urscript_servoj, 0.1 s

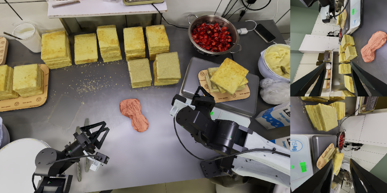R joints 44 67 58 -45 61 -42, 290 -265 253, 81 -43 -39, 36 -15 92, 42. L joints -21 70 29 34 45 88, 282 107 222, 41 -91 -9, -14 4 -99, 60. Camera 142 4 798, 34 -13 -93, -31 -95 1
servoj([0.7702, 1.1761, 1.0146, -0.7776, 1.0669, -0.7312]) # right
rq_move(146) # right
servoj([-0.3605, 1.2222, 0.5032, 0.5899, 0.7793, 1.5443]) # left
rq_move(100) # left

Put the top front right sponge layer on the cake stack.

servoj([0.7739, 1.1714, 1.0113, -0.7633, 1.0735, -0.7380]) # right
rq_move(144) # right
